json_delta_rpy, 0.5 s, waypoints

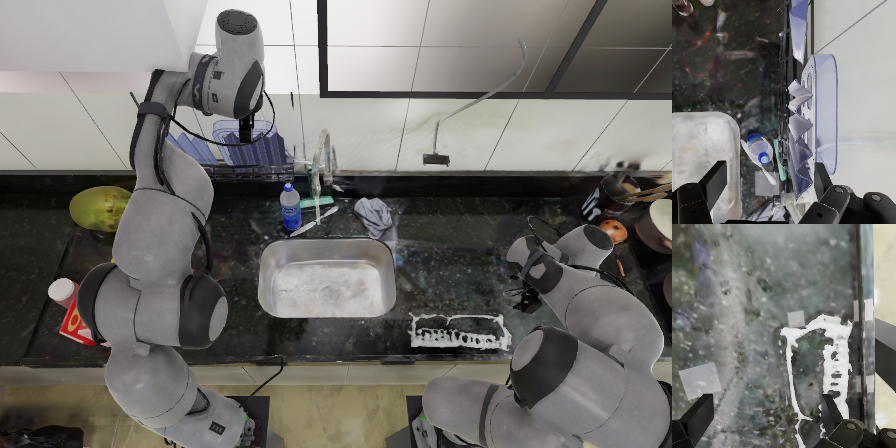R 328 -520 160, 2 12 -99, -99 14 0, 88. L 634 217 505, 24 13 -96, 97 -1 24, 75. Camera -103 9 1257, 52 -1 -86, 0 -100 1

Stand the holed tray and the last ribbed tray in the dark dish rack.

{"right": {"position": {"x": -0.2, "y": 0.0, "z": 0.1}, "rotation": {"roll": 0.0, "pitch": 0.1, "yaw": 0.0}}, "left": {"position": {"x": 4.3, "y": 1.6, "z": 0.2}, "rotation": {"roll": 1.1, "pitch": -1.1, "yaw": 1.5}}}
